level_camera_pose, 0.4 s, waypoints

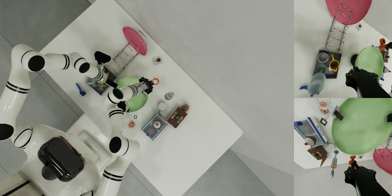R 35 1187 162, 49 82 30, -53 2 85, 11. L -160 1233 153, 33 93 -18, 82 -37 -43, 4. Camera 1354, 1 100 7, 100 -1 0
R509797291549582530447502585011 L460808288533593482582463457004

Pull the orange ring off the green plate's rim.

R502784287529589537428495569000 L460808288532593483583464458000
